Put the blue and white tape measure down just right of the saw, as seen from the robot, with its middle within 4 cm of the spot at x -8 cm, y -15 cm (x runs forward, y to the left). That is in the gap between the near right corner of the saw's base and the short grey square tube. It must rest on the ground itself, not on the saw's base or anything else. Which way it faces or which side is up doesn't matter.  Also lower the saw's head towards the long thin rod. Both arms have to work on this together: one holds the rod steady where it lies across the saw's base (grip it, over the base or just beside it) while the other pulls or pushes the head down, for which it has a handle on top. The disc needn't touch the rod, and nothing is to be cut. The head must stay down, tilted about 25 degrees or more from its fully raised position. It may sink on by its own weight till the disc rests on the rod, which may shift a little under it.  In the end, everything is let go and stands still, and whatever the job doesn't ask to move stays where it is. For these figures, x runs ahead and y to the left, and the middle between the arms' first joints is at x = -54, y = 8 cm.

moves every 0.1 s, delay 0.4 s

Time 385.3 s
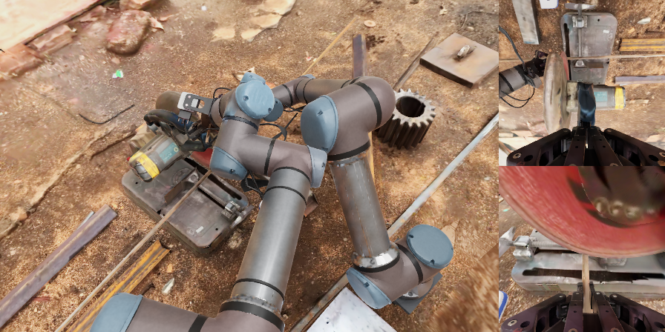C556 R476792452461579452422500563012 L468706421450576541436500423000

L503504496
L503503497
L503503497
L502503497
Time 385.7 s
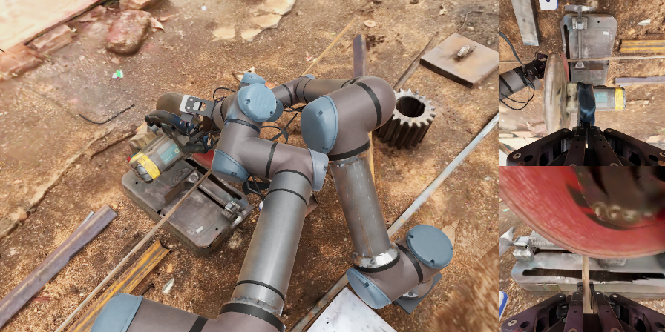C556 R476792452461579452422500563012 L468708420450576541436500423000

L502503497
L502503497
L502503497
L502503497
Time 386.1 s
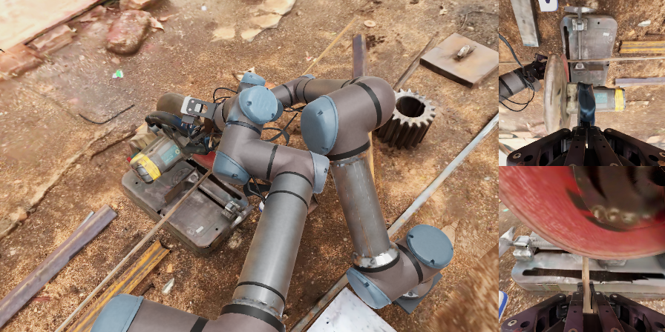C556 R476792452461579452422500563012 L469708420450576541436500423000

L503503497
L502503497
L502502497
L501501498
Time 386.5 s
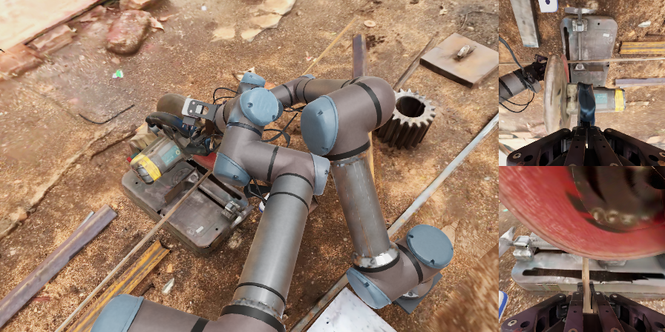C556 R476792452461579452422500563012 L470709420450576541436500423000

L501500498
hold
hold
R501499500500500499539 L501496498
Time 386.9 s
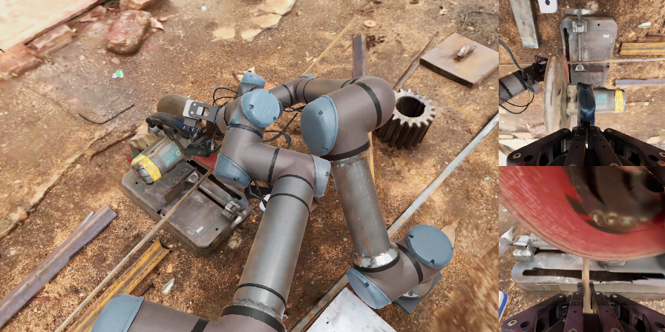C556 R476792452461579452422500563012 L470710419450576541436500423000

R501499500500500499539 L501493497
R501499500500500499539 L501488496500500500540
R501499500500500499539 L502483495500500500540
R500499501500500500532 L502483496500500500540
R503492505500500500540 L503477494500500500540
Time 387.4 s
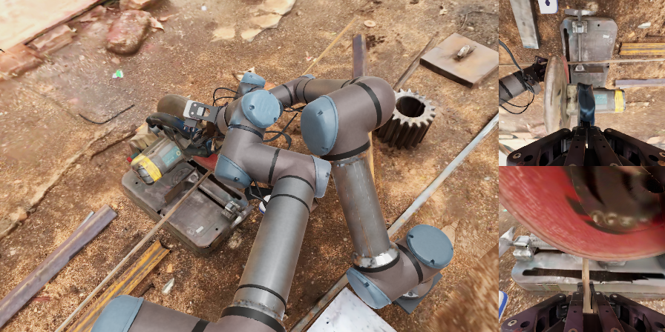C556 R476792452461579452422500563012 L470710419450576541436500423000

R506486509500500500540 L503472492500500500540
R511477514500500500538 L504467491500500500540
R514469519501500501538 L505463490500500500540
R517464522501500501529 L505464490500500500540
